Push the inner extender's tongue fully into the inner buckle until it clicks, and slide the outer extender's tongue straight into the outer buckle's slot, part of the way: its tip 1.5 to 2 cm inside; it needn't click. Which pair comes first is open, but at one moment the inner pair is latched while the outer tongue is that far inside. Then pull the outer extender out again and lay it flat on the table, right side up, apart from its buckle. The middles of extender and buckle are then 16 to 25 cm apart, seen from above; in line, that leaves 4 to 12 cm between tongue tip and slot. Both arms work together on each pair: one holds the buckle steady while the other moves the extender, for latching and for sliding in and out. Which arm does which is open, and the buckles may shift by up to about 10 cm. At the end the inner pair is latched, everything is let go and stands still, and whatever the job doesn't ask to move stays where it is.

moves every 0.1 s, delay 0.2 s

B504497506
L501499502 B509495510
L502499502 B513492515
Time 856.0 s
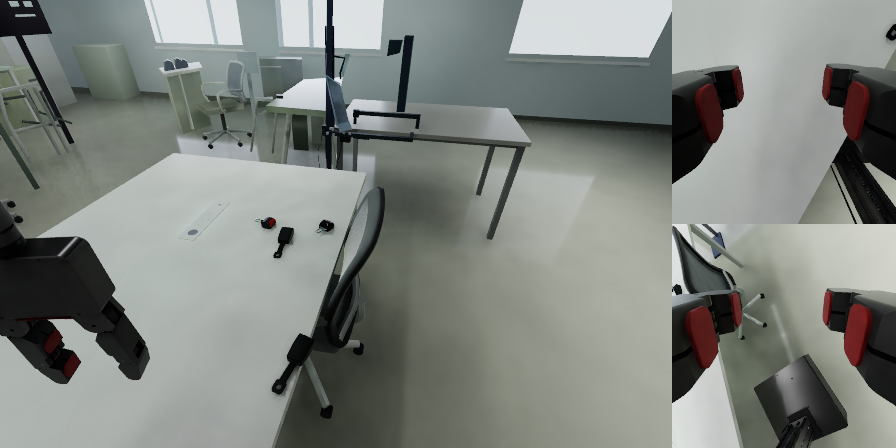C535 R619582287496582557577538450106e666543212 L389640336502600501600498500106e351577304 E500536

L502499502 B515490517
L501499502 B516489518
B516488519
B516488519
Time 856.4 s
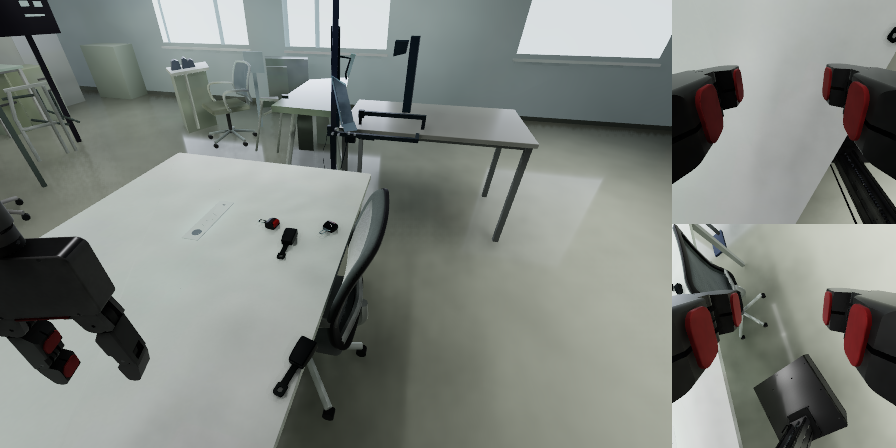C535 R619582287496582557577538450106e666543212 L389640336502600500600498500106e351576304 E500536

B516488519
B516488519
B516488519
B516488520
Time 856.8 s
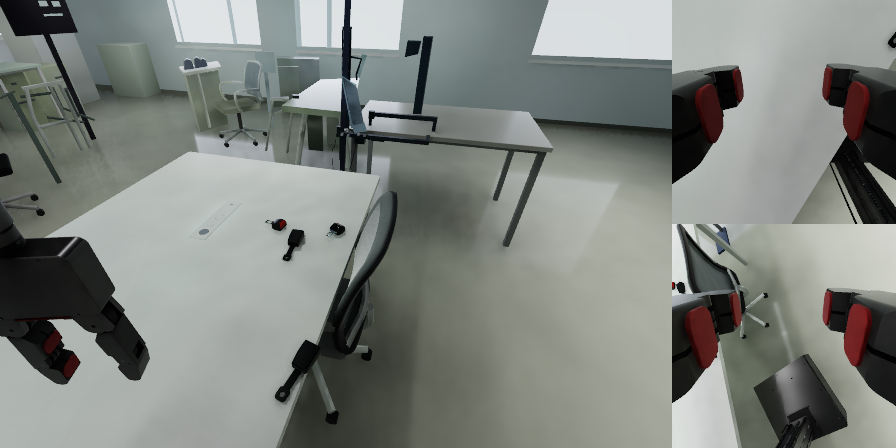C535 R619582287496582557577538450106e666543212 L389640336502600500600498500106e351576304 E500536

B517488520
B517489520
B517489519
B516489519
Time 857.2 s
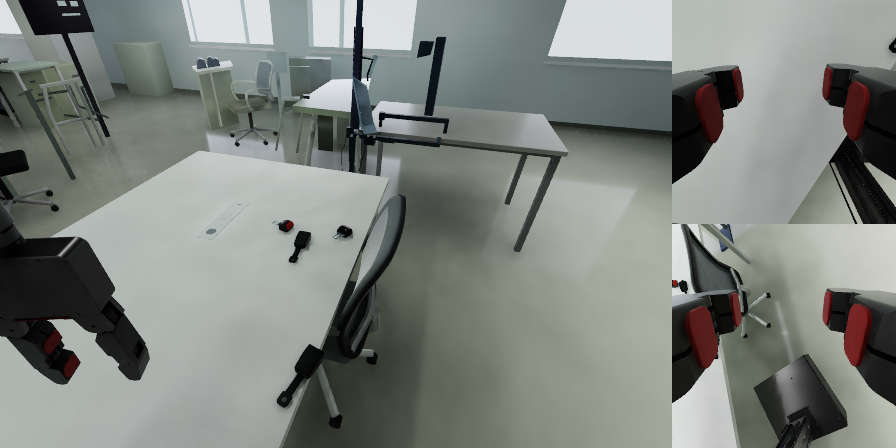C535 R619582287496582557577538450106e666543212 L389640336502600500600498500106e351576304 E500536

B516488519
B516488519
B516488520
B516488520
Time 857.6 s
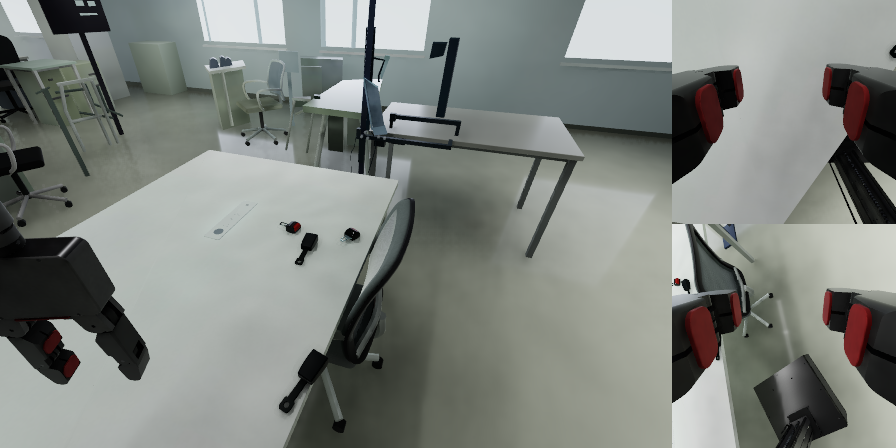C535 R619582287496582557577538450106e666543212 L389640336502600500600498500106e351576304 E500536

B516488520
B516488520
B516488519
B516488519
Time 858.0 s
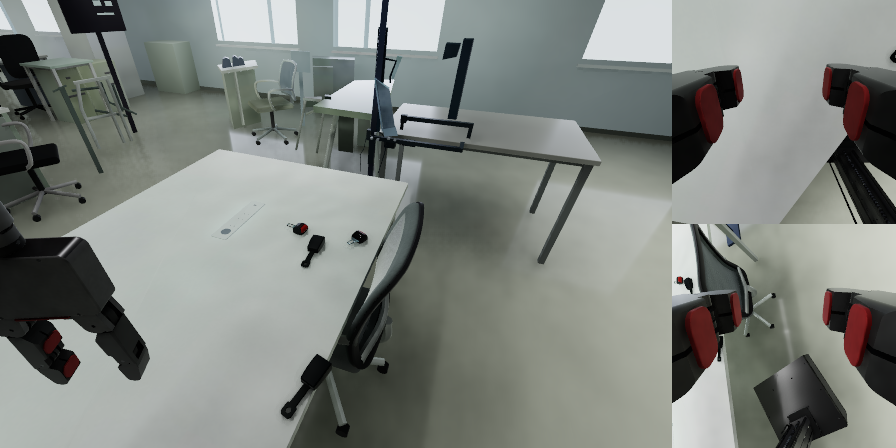C535 R619582287496582557577538450106e666543212 L389640336502600500600498500106e351576304 E500536

B516488519
B516488519
B516489520
B516489520
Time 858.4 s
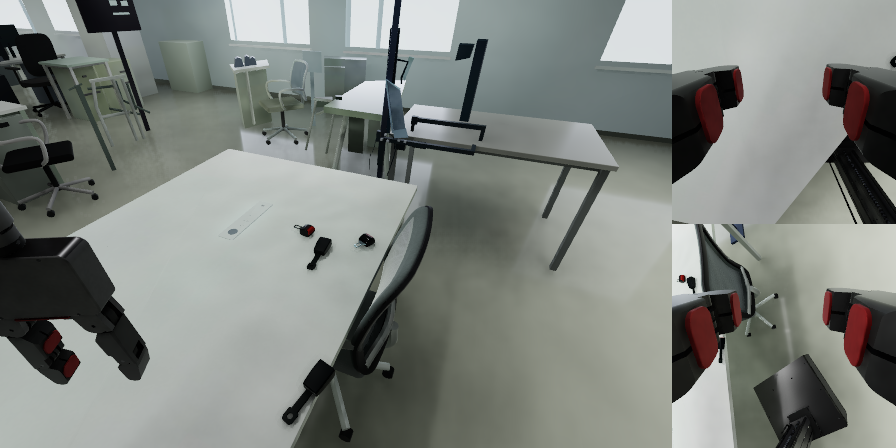C535 R619582287496582557577538450106e666543212 L389640336502600500600498500106e351576304 E500536

B516489520
B516488519
B516488519
B516488519
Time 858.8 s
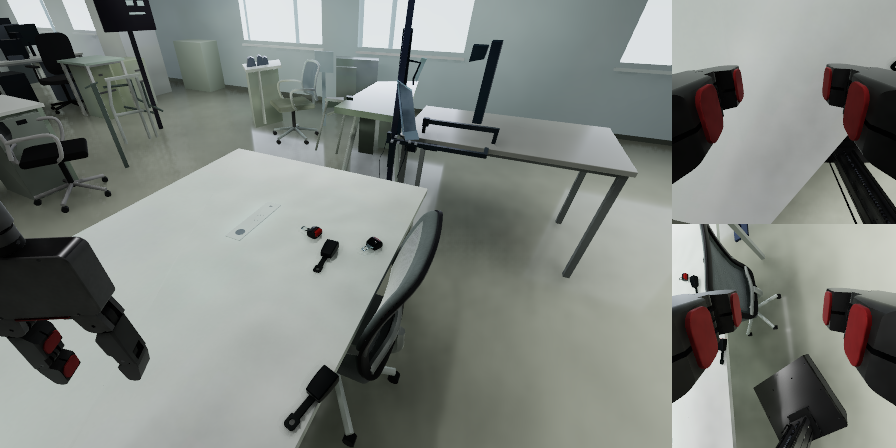C535 R619582287496582557577538450106e666543212 L389640336502600500600498500106e351576304 E500536

B516488519
B516488520
B516488520
B516488520
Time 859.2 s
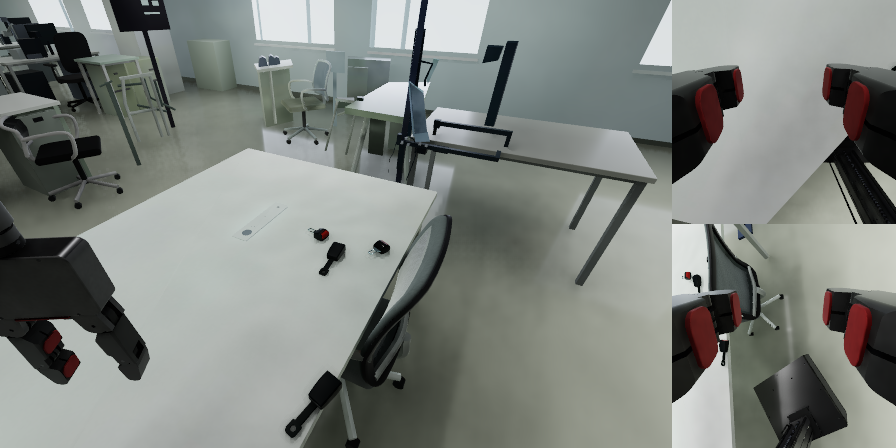C535 R619582287496582557577538450106e666543212 L389640336502600500600498500106e351576304 E500536

B516488520
B516488519
B516488519
B516488519
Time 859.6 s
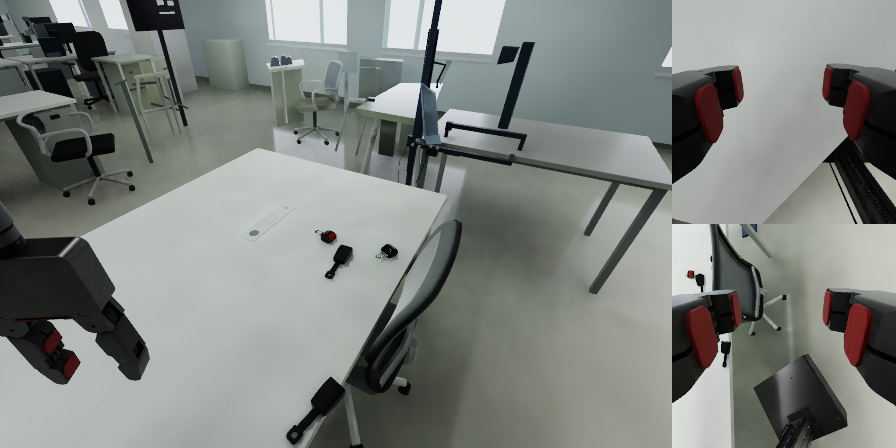C535 R619582287496582557577538450106e666543212 L389640336502600500600498500106e351576304 E500536

B516488519
B516488520
B516488520
B516488520
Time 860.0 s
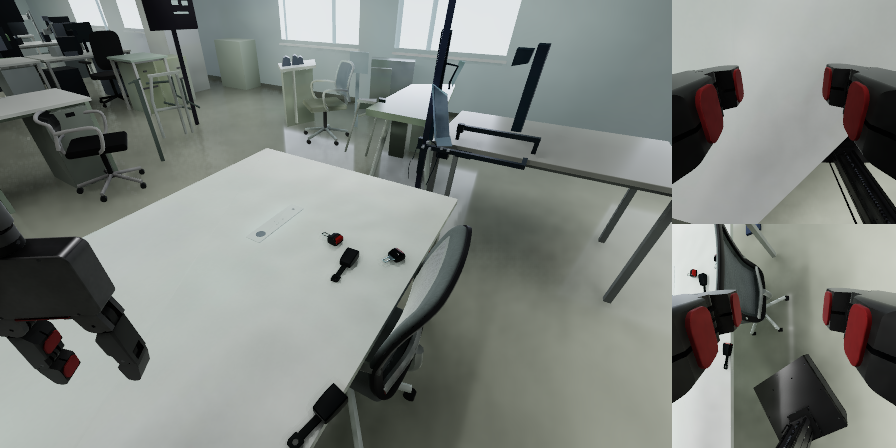C535 R619582287496582557577538450106e666543212 L389640336502600500600498500106e351576304 E500536

B516488520
B516488519
B516489519
B516489519
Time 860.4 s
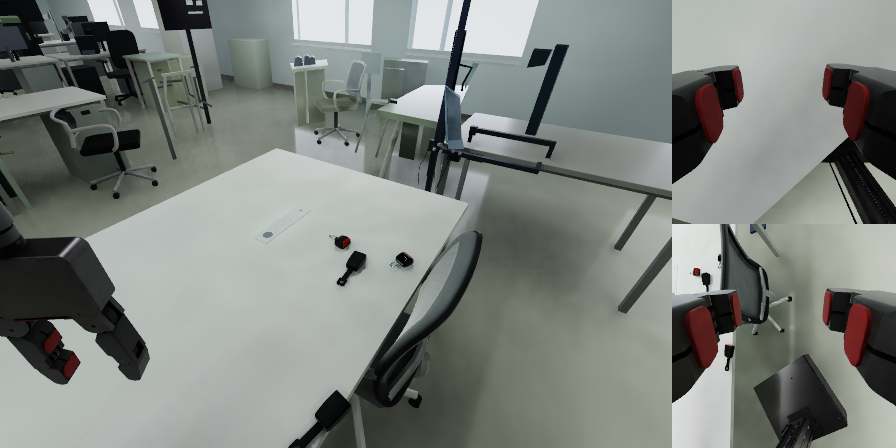C535 R619582287496582557577538450106e666543212 L389640336502600500600498500106e351576304 E500536

B516488519
B516488520
B516488520
B516488520
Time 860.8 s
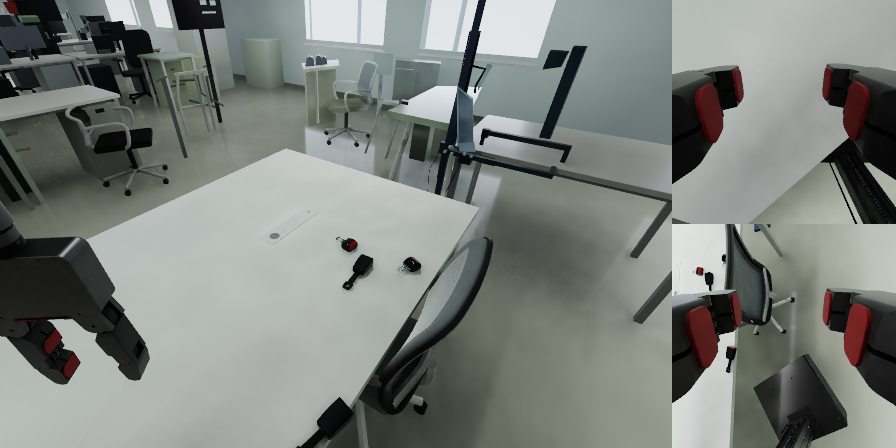C535 R619582287496582557577538450106e666543212 L389640336502600500600498500106e351576304 E500536

B516488520
B515488519
B515488519
B515488519
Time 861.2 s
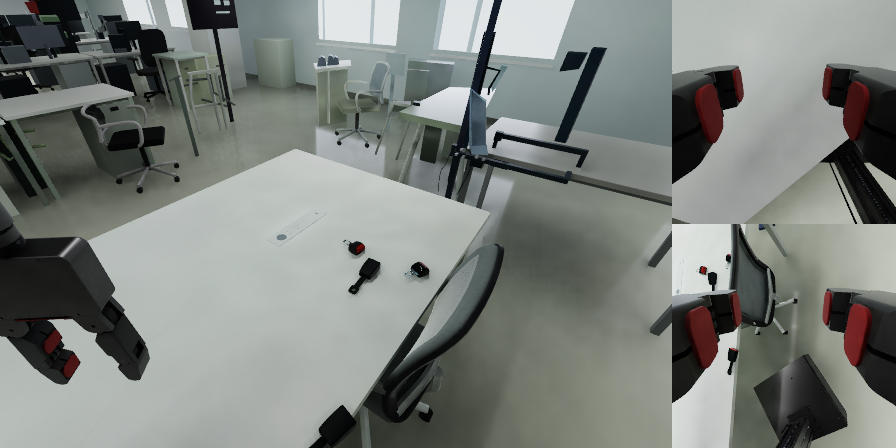C535 R619582287496582557577538450106e666543212 L389640336502600500600498500106e351576304 E500536

B516488519
B516488520
B516488520
B516488520
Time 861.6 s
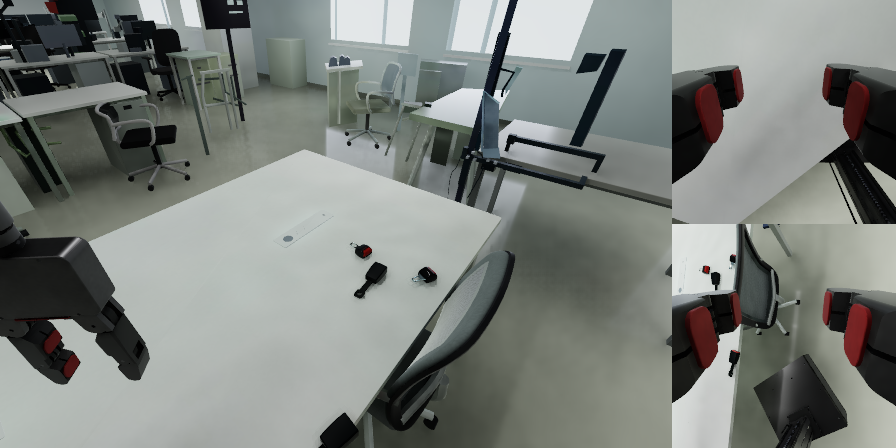C535 R619582287496582557577538450106e666543212 L389640336502600500600498500106e351576304 E500536

B516488520
B516488519
B516488519
B515488519
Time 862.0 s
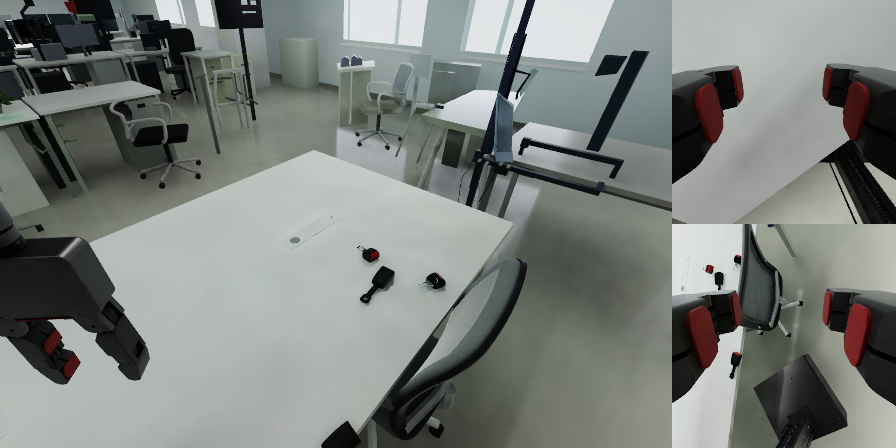C535 R619582287496582557577538450106e666543212 L389640336502600500600498500106e351576304 E500536

B515488519
B515488519
B515488520
B516488520
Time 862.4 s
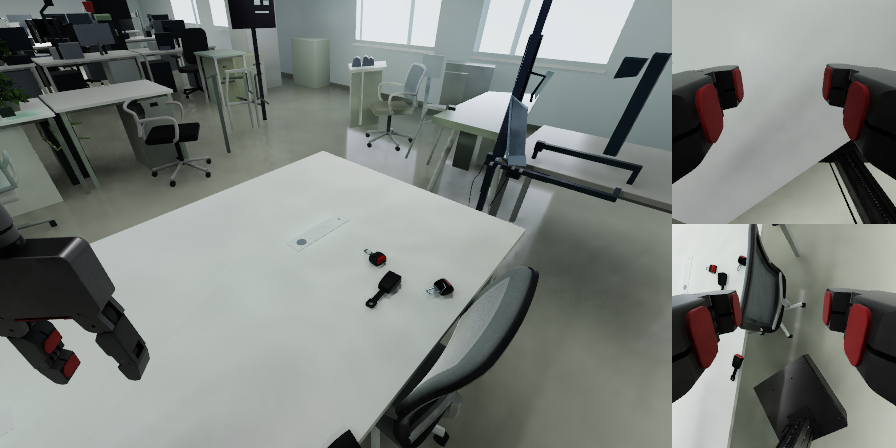C535 R619582287496582557577538450106e666543212 L389640336502600500600498500106e351576304 E500536

B516488520
B516489520
B516489519
B515488519
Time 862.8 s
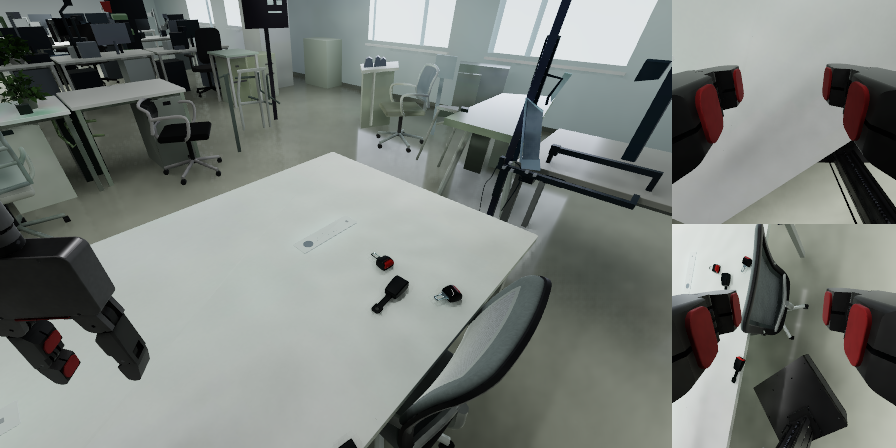C535 R619582287496582557577538450106e666543212 L389640336502600500600498500106e351576304 E500536

B515488519
B515488519
B516488520
B516488520
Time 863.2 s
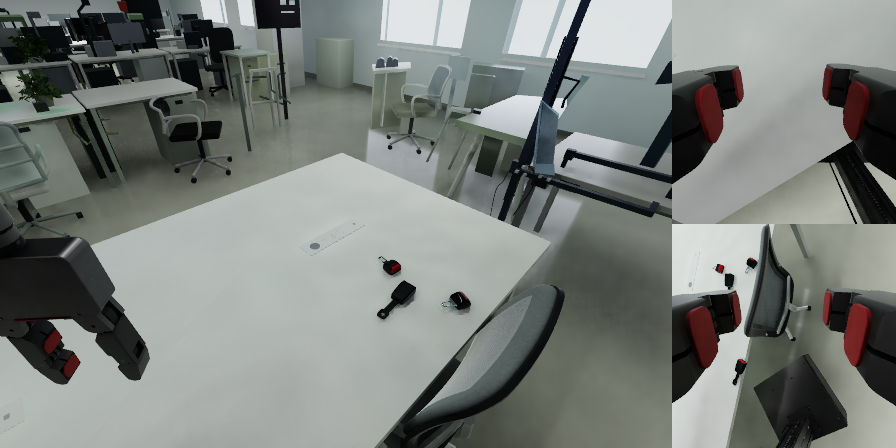C535 R619582287496582557577538450106e666543212 L389640336502600500600498500106e351576304 E500536

B516488520
B516489520
B516489519
B516489519
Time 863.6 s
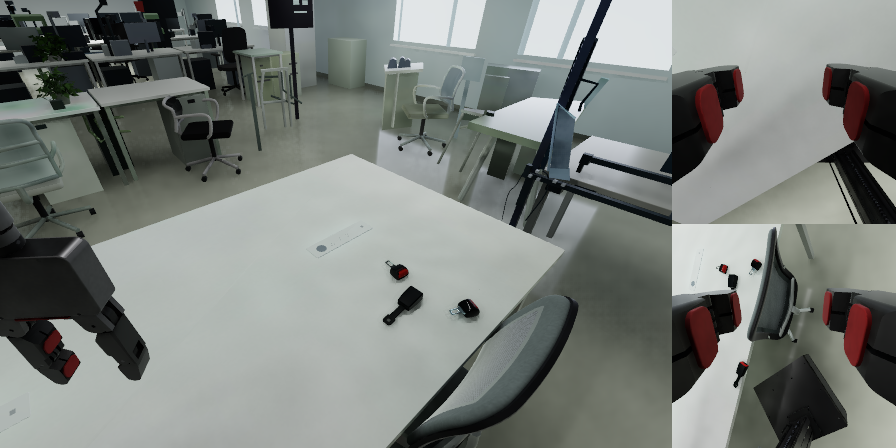C535 R619582287496582557577538450106e666543212 L389640336502600500600498500106e351576304 E500536

B516489519
B516489519
B516489519
B516490519
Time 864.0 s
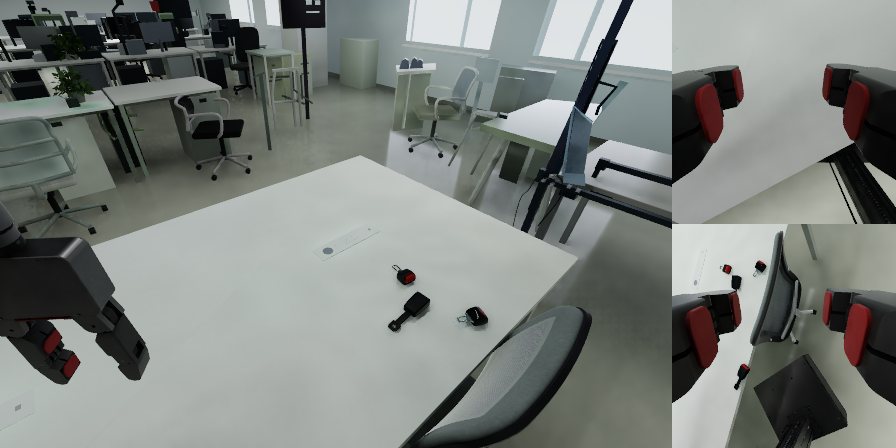C535 R619582287496582557577538450106e666543212 L389640336502600500600498500106e351576304 E500536

B517490520
B517490520
B517490520
B517490520
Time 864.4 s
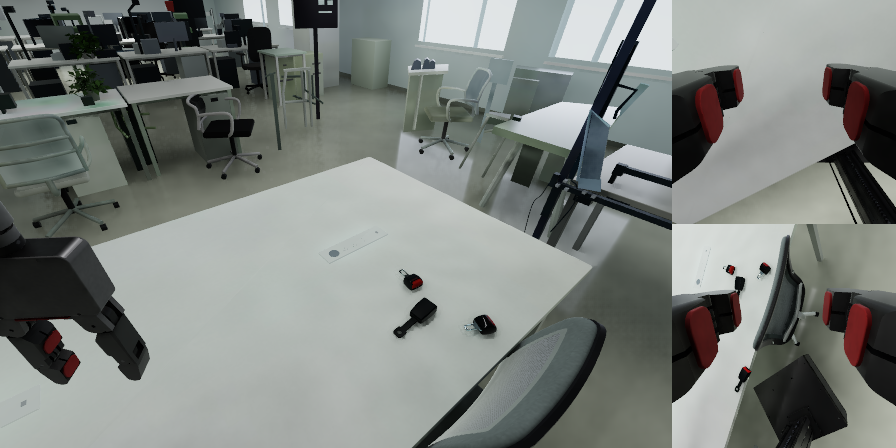C535 R619582287496582557577538450106e666543212 L389640336502600500600498500106e351576304 E500536

B517490519
B517490519
B517490519
B513493514
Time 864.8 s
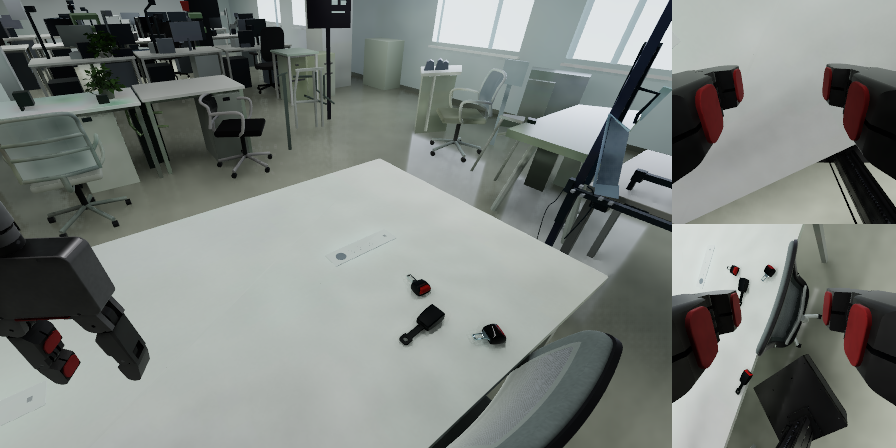C535 R619582287496582557577538450106e666543211 L389640336502600500600498500106e351576304 E500536

B509496510
B505498506
hold
hold
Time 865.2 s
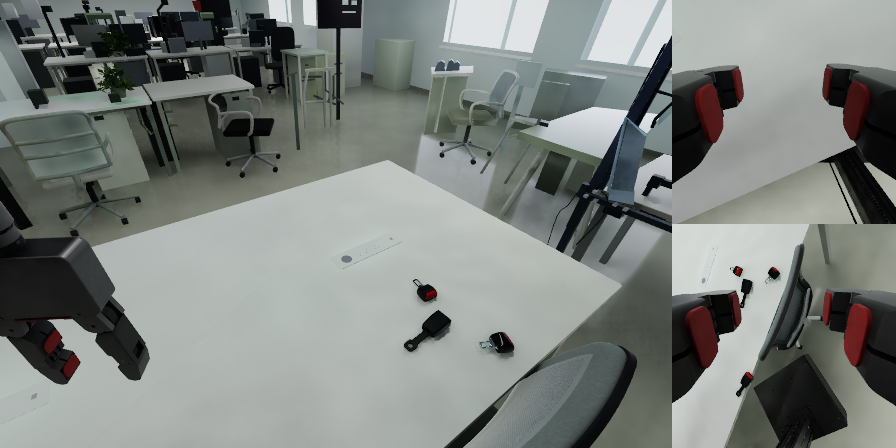C535 R619582287496582557577538450106e666543211 L389640336502600500600498500106e351576304 E500536

hold
hold
E500582
E500582
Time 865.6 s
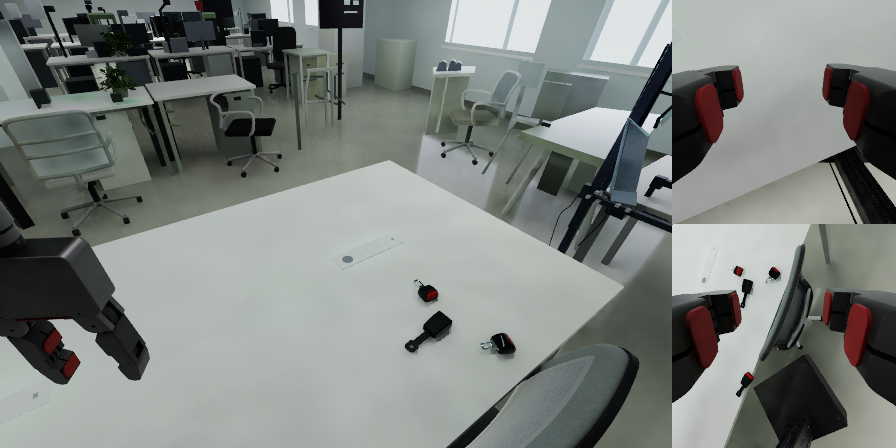C535 R619582287496582557577538450106e666543212 L389640336502600500600498500106e351576304 E500538

E500535
E500505
hold
hold
